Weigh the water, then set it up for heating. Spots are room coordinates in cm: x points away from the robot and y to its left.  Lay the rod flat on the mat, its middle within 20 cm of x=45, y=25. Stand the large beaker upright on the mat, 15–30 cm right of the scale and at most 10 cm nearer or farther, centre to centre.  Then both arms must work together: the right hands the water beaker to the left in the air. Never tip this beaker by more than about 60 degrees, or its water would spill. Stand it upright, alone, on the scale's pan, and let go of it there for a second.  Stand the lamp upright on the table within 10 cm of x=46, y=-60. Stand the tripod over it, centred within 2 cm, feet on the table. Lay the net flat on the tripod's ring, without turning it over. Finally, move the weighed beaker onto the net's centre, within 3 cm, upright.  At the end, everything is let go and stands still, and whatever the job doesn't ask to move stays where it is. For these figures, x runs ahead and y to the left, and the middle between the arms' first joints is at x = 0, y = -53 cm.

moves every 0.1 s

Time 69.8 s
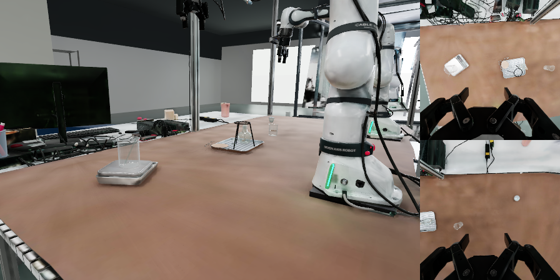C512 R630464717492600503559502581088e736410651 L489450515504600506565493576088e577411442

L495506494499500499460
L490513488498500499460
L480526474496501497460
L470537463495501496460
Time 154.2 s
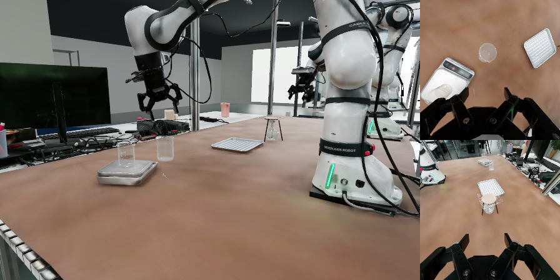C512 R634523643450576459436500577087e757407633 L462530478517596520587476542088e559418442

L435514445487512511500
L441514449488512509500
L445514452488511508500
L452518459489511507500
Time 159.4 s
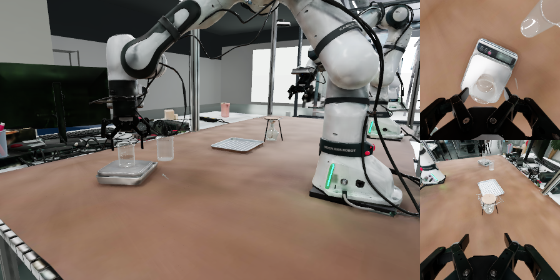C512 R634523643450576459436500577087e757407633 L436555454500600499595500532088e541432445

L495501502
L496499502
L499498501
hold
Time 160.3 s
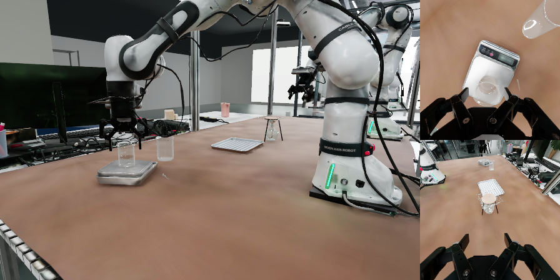C512 R634523643450576459436500577087e757407633 L435555455500600500595500531088e540433446

L503499500500500499460
L502499500500500500460
L501499500500500500460
L501499500500500500460
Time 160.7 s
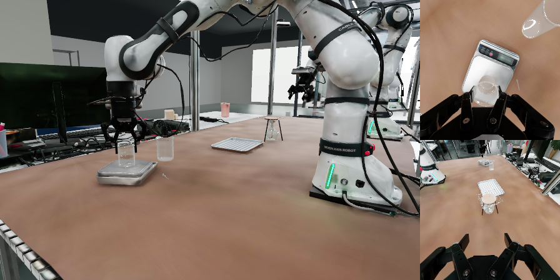C512 R634523643450576459436500577087e757407633 L435555455500600500595500531055e540433446

L501499500500500500460
L501499500500500500460
L501499500500500500460
L501499500500500500460
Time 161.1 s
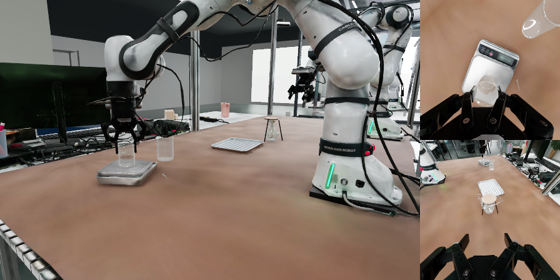C512 R634523643450576459436500577087e757407633 L435555455500600500595500531054e541433446

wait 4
L501489500
L501478500
L510460509
L518445517500501500490
L535449533499502501490
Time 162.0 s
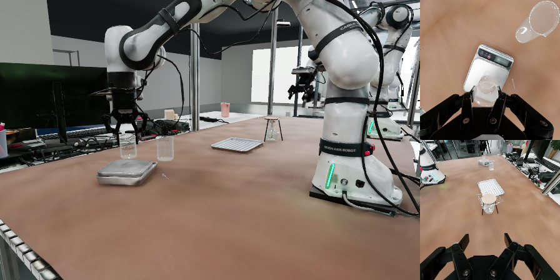C512 R634523643450576459436500577087e757407633 L436546458501600502595499530054e545429445

L552460546498502501490
L566477554497502501490
L574488558497502500490
L573493557497502501490
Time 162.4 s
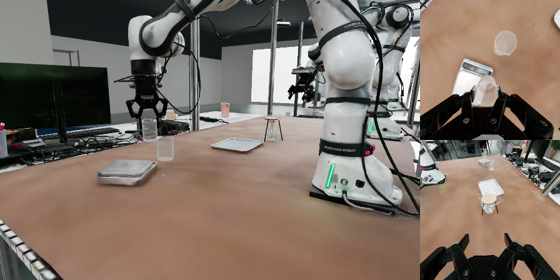C512 R634523643450576459436500577087e757407633 L453538476503600503596496526054e556420446

L569493554497502503490
L566492552497501504490
L565491552497501504490
L564490553497501504490
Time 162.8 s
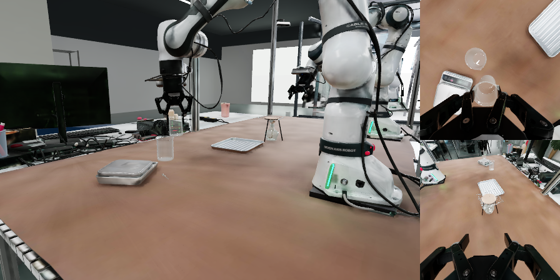C512 R634523643450576459436500577087e757407633 L474536495504600502597496523054e567415446

L563489554498502504490
L561489554498502505490
L560490554498502505490
L559490554498501505490
